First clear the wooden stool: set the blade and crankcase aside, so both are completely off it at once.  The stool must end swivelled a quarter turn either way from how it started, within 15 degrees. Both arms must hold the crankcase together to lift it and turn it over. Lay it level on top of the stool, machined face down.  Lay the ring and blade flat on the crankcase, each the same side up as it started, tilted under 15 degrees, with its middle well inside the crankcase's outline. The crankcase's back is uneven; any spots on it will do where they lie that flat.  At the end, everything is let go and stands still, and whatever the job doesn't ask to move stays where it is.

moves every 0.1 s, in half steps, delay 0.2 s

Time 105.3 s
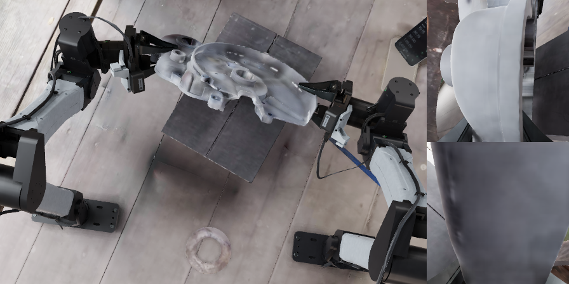C582 R541723308406508534519429567037 L480715325600505501497577436030

R496454501613482475490 L490550451599526486490
R496460499607482477490 L491554457599522486490
R494468499600482478490 L491560465593518487490
R493460497582482484490 L492544471577514489490
R493462495566482491490 L493542473560510492490
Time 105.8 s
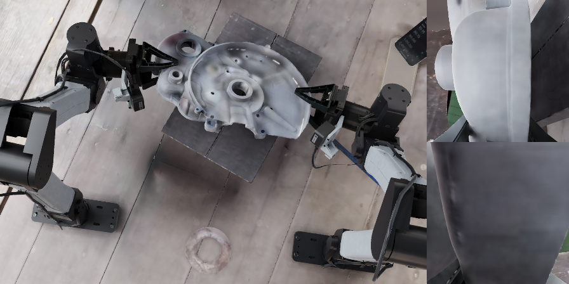C582 R541730309407507535505406534037 L479725322600503493495595469033

R493466495550482494490 L493540475547508493490
R493460495540482498490 L493534477538508495490
R493464493533484500490 L493536477530506496490
R492468491525484501490 L493536477524504497490
R492470491521484502490 L493536477520504498490
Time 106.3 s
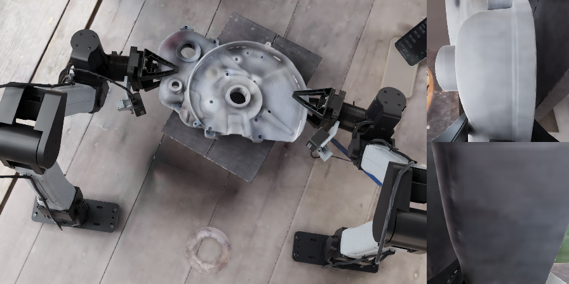C582 R541734309407507536497401511037 L479731321600502491497599490034

R492472491515484503490 L493536477516504499490
R492476489511484506490 L495536476512504500490
R492478489509484506490 L495538476508504500490
R494480489505484507490 L493540477506504501490
R494482489499486506490 L495540476
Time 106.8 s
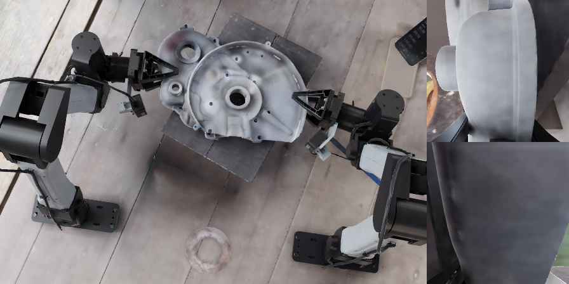C582 R541735310407505536495400503037 L479733321600502490498600499035

R494484489497486507490 L495542476
R494482489493486507515 L495540476496502501530
R494482489493486507515 L495538476494502501530
R494480489491488508514 L495534476492502502526
R495484493498490502500 L495506483
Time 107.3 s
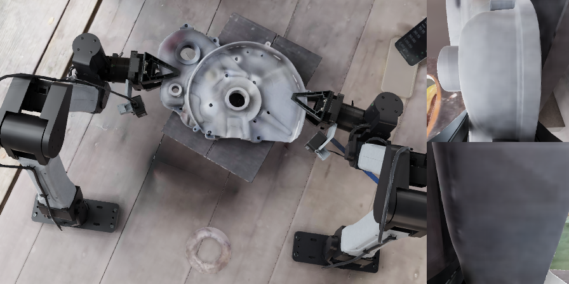C582 R541736309406504534496400499044 L479736321599502490498600501050

R495488495502492502500 L491500487
R497488496504494501500 L491502487
R497486496506494501500 L491504487
R497488496506494501500 L491504487
R497490496504494499500 L491504487
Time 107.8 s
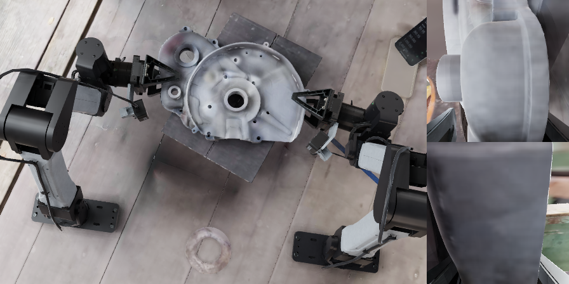C582 R541735309405503531498400504051 L480738320599502489498600501063

R497492496504496499500 L491504487
R497492496506496499500 L491504487
R497486496508496498500 L492504489
R498486498508496500500 L495500493
R498486498508496500500 L497498496
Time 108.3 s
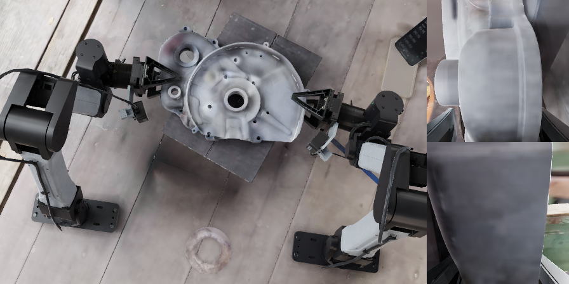C582 R540735308405503531499400505051 L479739318599502489498600500063

R498488498508496500500 L498496498
R497492496504496499500 L498498498
R497496496 L498498498
R497496496 L498498498
R497492496506496499500 L498498498
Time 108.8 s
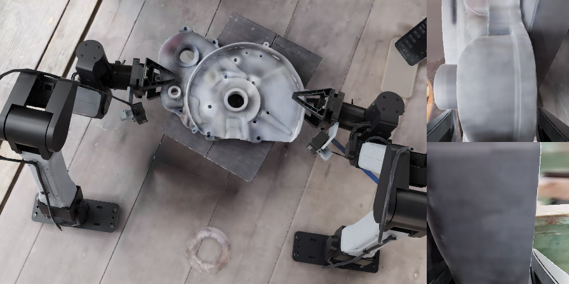C582 R541734309405502531499400503051 L479739318599502488498600499063

R497488496508496498500 L498498498
R498488498508496498500 L498496498
R498486498508496500500 L498496500
R498486498508496500500 L498496500
R498488498508496500500 L498496500
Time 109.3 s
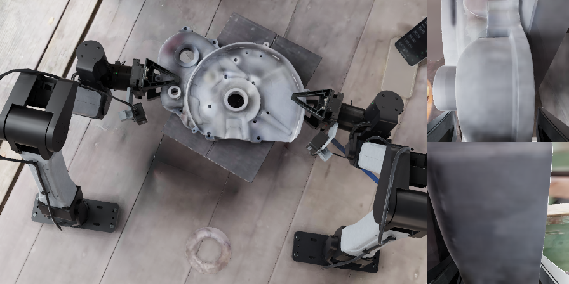C582 R540735308405503531499400505051 L479739318599502488498600499063

R497492496504496499500 L498496500
R497496496 L498496500
R497496496 L498496502
R497492496506496499500 L498496502
R498488498508496498500
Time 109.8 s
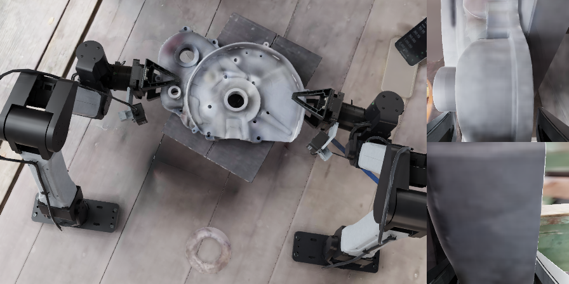C582 R541735308405503531499400505051 L479739317599502488498600499063

R498488498508496498500
R498486498508496500500
R498486498508496500500
R498488498508496500500
R497492496506496499500
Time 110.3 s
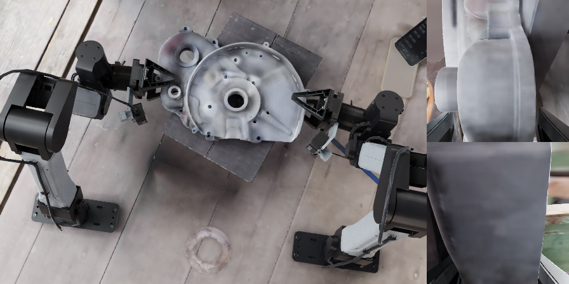C582 R541735308405503531498400504051 L479739317599502488498600499063

R497496496
R497496496
R497492496504496499500
R497490496506496499500
R497488496506496501500
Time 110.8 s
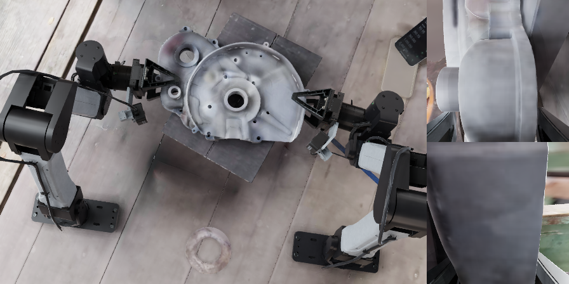C582 R541735308405503531498400504051 L479739317599502488498600499063

R498488498508496500500
R498488498508496500500
R497492496506496499500
R497496496
R497496496
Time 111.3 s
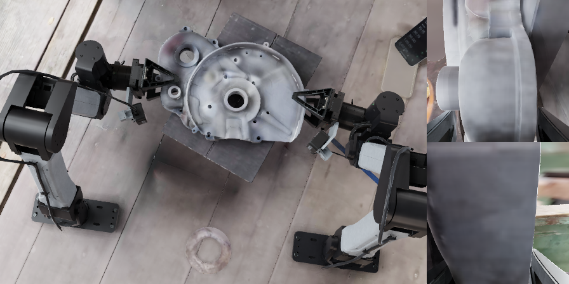C582 R541734309405502531498400503051 L479739317599502488498600499063

R497492496504496499500
R497490496506496499500
R497488496506496499500
R498486498508496500500
R498486498508496500500
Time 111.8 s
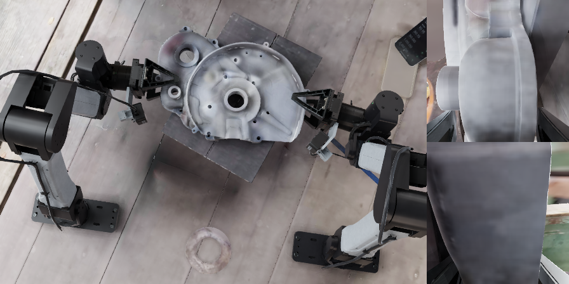C582 R540735308405503531499400505051 L479739318599502488498600499063

R498488498508496500500
R497492496506496499500
R497496496
R497496496
R497492496504496499500
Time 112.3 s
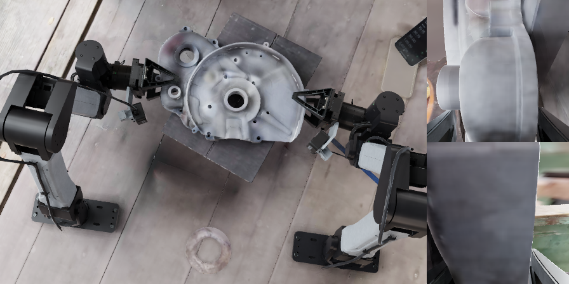C582 R541734309405502531498400503051 L479739318599502488498600500063

R497490496506496499500
R497490496506496499500
R498488498508496500500
R498486498508496500500
R498488498508496500500
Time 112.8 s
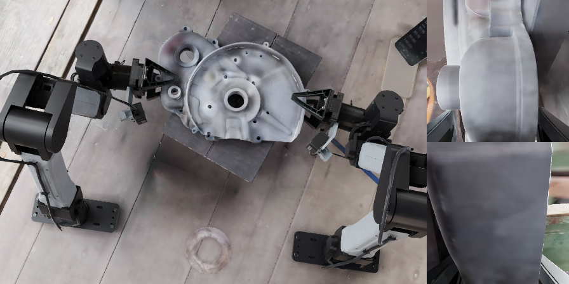C582 R540735308405503531499400505051 L479739318599502488498600500063

R497492496504496499500
R497496496
R497496496
R497492496506496499500
R498488498508496498500
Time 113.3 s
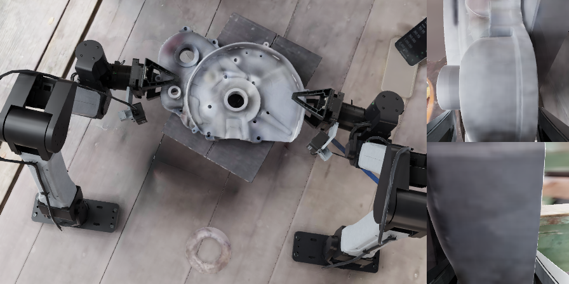C582 R541735308405503531499400505051 L479739318599502488498600500063

R498488498508496500500
R498486498508496500500
R498488498508496500500
R497494496504496499500
R497496496
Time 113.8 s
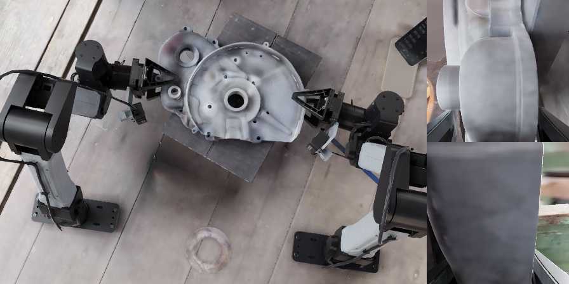C582 R541734309405502531499400503051 L479739318599502488498600500063

R497496496
R497492496506496499500
R497490496508496498500
R498488498508496498500
R498488498508496500500
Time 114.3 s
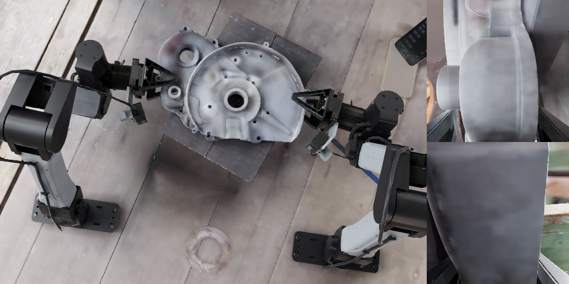C582 R540735308405503531499400505051 L479739318599502488498600500063

R498486498508496500500
R498488498508496500500
R497492496504496499500
R497496496
R497496496
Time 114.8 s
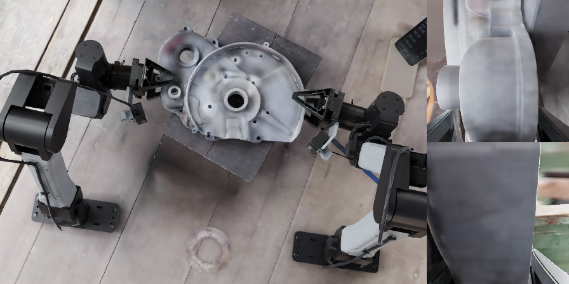C582 R541734309405502531498400503051 L479739318599502488498600500063

R497492496506496499500
R497488496508496498500
R498488498508496498500
R498486498508496500500
R498486498508496500500
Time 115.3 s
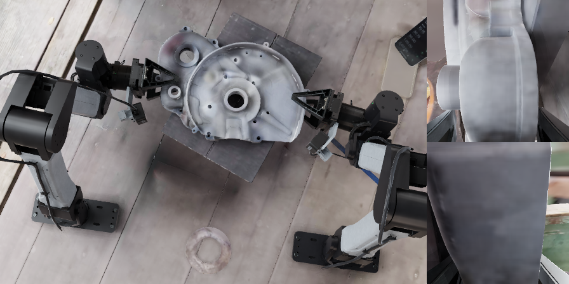C582 R540735308405503531499400505051 L479739318599502488498600500063

R498488498508496500500
R497492496506496499500
R497496496
R497496496
R497492496504496499500
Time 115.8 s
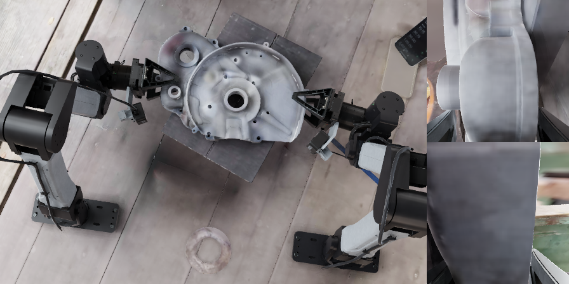C582 R541734309405502531498400503051 L479739318599502488498600500063

R497490496506496499500
R498488498506496499500
R498488498508496500500
R498486498508496500500
R505488497508498500500 L484500501500496500500
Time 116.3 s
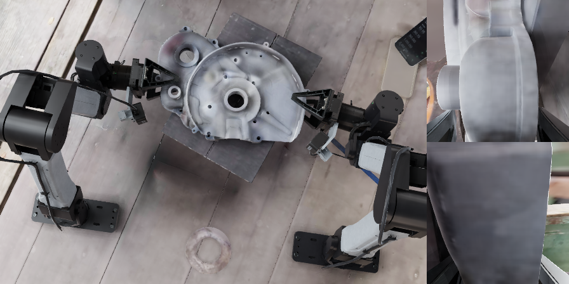C582 R540735308405503531499400505051 L479739318599502488498600500063

R515494493504502499500 L470500504500490500500
R530496488504510499500 L442502505500480500500
R543498481504514499500 L425504503500472500500
R547492482506516499500 L425504503500472500500
R556488483508522498500 L429496504494470501500
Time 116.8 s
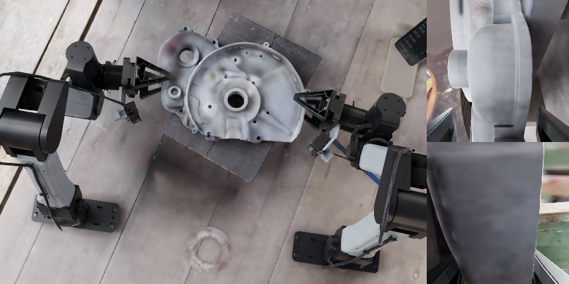C582 R543735308406503534499400505051 L473739319600502496498600499063

R563486479507526496500 L433488503488468502500
R553488479498530498500 L453478497472470504500
R538486486490528500500 L471476496460472504500
R523492491480526504500 L487482495447474502500
R521498494473528507500 L488492492437472502500
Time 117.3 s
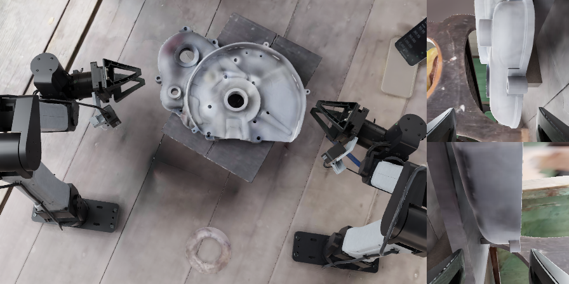C582 R554735304413503550500400507051 L459734320599503516498600496063

R522504496469530508500 L486500493429470502500
R525504495467532509500 L484500493425470503500
R525504495465530509500 L483502495423470503500
R525508495464530511500 L483500497423472503500
R525512493462530512500 L483498497425472505500
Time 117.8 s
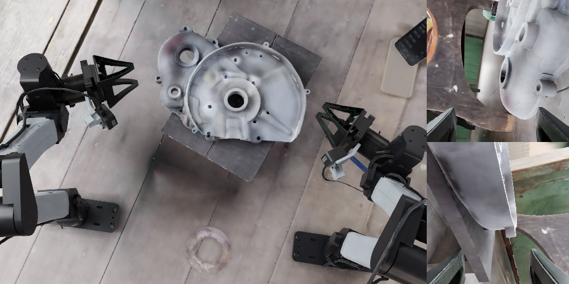C582 R558734302422509562505402520051 L456725319596509528499596471063

R525516491460530512500 L484498493425472505500
R526514489460532512500 L485500487426474507500
R524514489460530512500 L486500482426474507500
R524516487458530513500 L489502476426476507500
R524518487458530513500 L494504469426476509500
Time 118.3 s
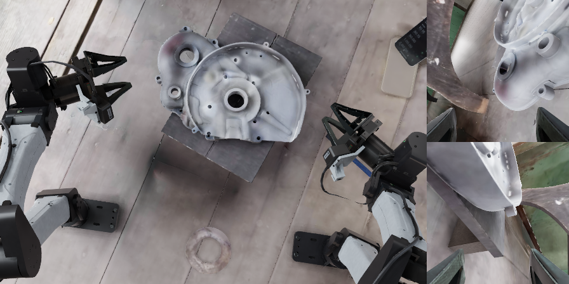C582 R562734301433519572514408537051 L454718318590523536503581441063

R527514491459530510500 L500508459428478508500
R529508492461530510500 L505510454429480510500
R529508492463528509500 L513516442429484512500
R529510490463528507500 L517518433429486514500
R526512489463528507500 L525524420432488516500
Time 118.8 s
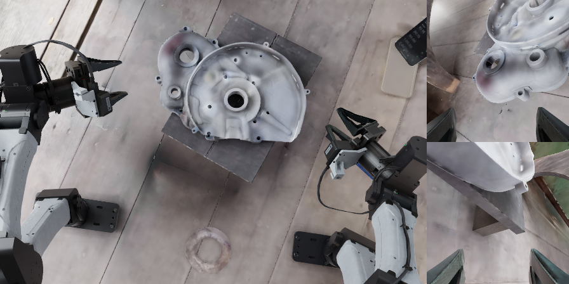C582 R565737298445533576527420554051 L453715313584540536509555417063

R526510487462528505500 L529528411432490518500
R520504490473520505500 L519524433450492514500
R520504490474518503500 L518524437453494518500
R520506490472518504500 L521524433453496522500
R517502493480516502500 L519518443461498520500
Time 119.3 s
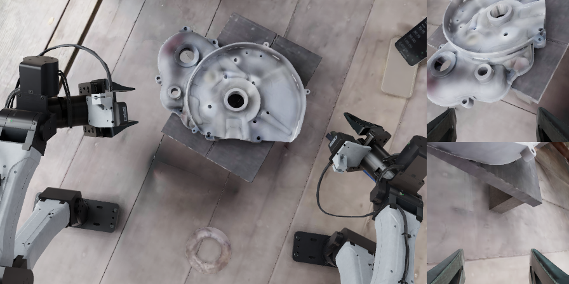C582 R569740295454549575538435566051 L459717299580556522508526404063

R517502493478516502496 L520516437464500524500
R518504490474518501500 L521518433463502528500
R517496495480516500500 L517516442468502525500
R519500494478516500500 L518516437469504529500
R516508489474516501500 L518520435468504533500
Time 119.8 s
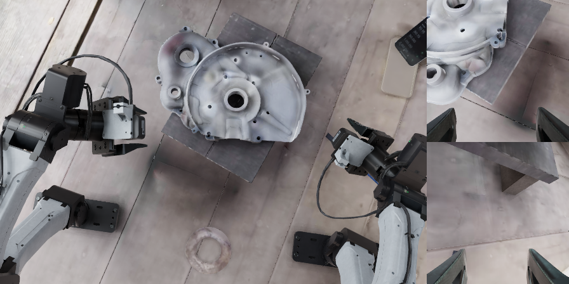C582 R572743293461560570546447571048 L464719286573568505502505400063

R513504491478514500500 L518518445473506530500
R515504491477514498500 L517520444476506533500
R516504491475514499500 L516522440477508539500
R513502493479512498500 L516518446482508532500
R515502493477512498495 L515518444487508535500
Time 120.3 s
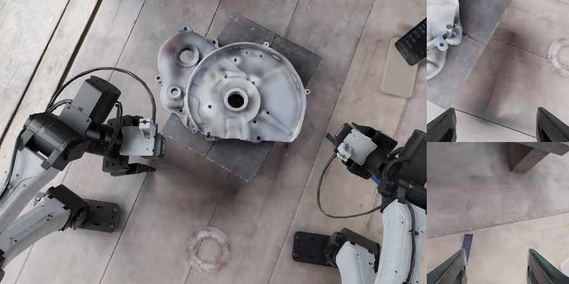C582 R575746290467571563552458574048 L469720274561578488494490401063

R514504489475514497495 L517520442490508541500
R513502493479512496500 L516516450493510536500
R515504491477512496500 L518518447497508537500
R516506489475512495500 L518520445502508540500
R515502491477512496500 L518516447503508536500
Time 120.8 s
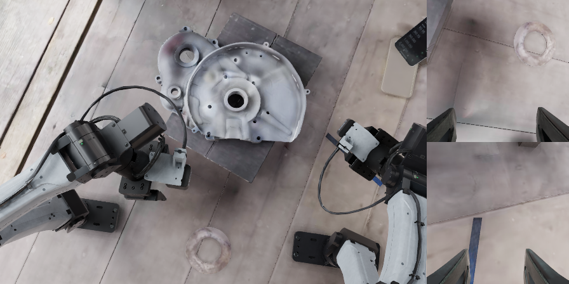C582 R578748288473581552557470576044 L475722260543587475484480403063

R515502491476510494500 L520518447507508537500
R514504489476510493500 L518520445514506538500
R514504489478510494500 L518518445513506536500
R514504489478510492495 L521520443519504535500
R516504489476510493495 L522522445523502534500
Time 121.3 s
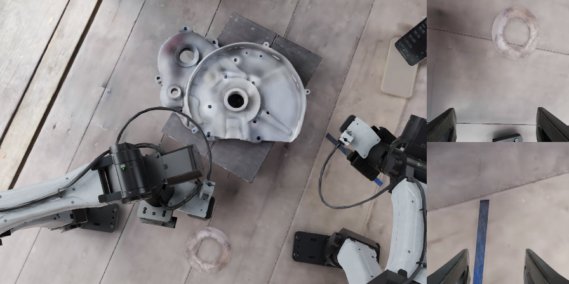C582 R580751285478589540561481577044 L481723247522594474477479405063

R515502491476508491500 L523522442527502531500
R516504489478508490500 L523538442528500527500
R516504487478508490500 L518550449529494523500
R516504487478508490500 L520558449528492519500
R513500491482506491500 L520546467523492512500
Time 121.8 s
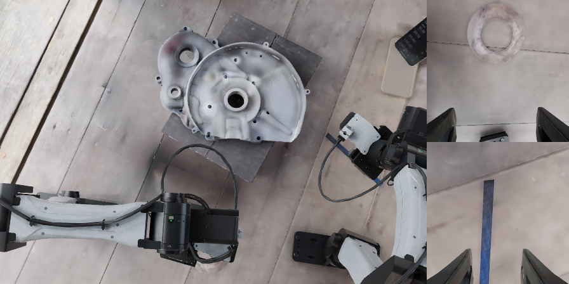C582 R583753282485595526564490576039 L487727232505598483473485405063

R513500491484506491500 L523552473519490504493
R513500491482506489500 L521564473516488501493
R515502491480506490500 L522580467516488501495
R511502494484504491500 L513576473515492505500
R511500492486504493495 L514574477513492504495
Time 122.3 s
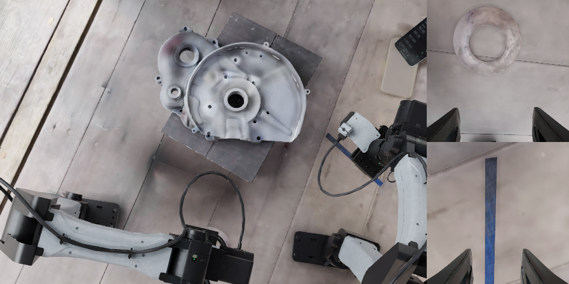C582 R585755280491599514567495574039 L490735224501600492477492403057

R509498492486502493495 L515566481512492500495
R509498494488502492500 L511566482513492502500
R507498496491502494500 L507564482513494502500
R505496495491502496500 L505556487511494502500
R505496497493502495500 L503550493511494502500
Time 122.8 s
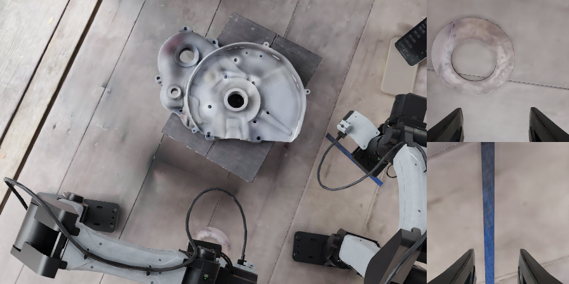C582 R587756278496600506568498573035 L492746218501600495480495402052

R504494499493500497500 L501544496511496504500
R504494499 L499542496511498504500
R502494500495500497500 L495542497511498506500
R502494500 L493540497511498506500
R502494500495500497500 L494540499511498506500
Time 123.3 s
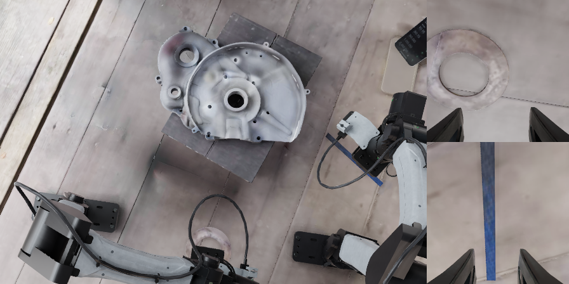C582 R588757278499600502569500573035 L494751215502600496483496401052

R502494500 L492538502511500506500
R500494502 L491532504511500506500
R500494502 L489528506511500506500
R498494502 L487526507511500506500
R498494502 L487526509509502506500
